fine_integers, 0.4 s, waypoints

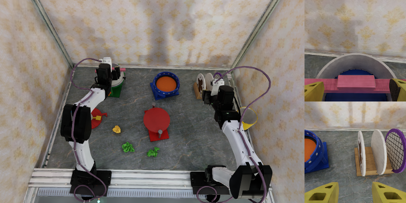R 398 -295 231, 85 3 -52, 3 -100 0, 32. L 582 258 176, 90 10 -42, 11 -99 0, 73. Camera -108 11 995, 50 -1 -87, 1 -100 2
39782,-29535,23085,-27260,-484,-15358,3156,58220,25760,17590,-25938,-1385,-16627,7296

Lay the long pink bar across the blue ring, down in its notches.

39769,-29535,23040,-27267,-479,-15357,3250,58921,25853,16682,-26020,-1205,-16675,7424
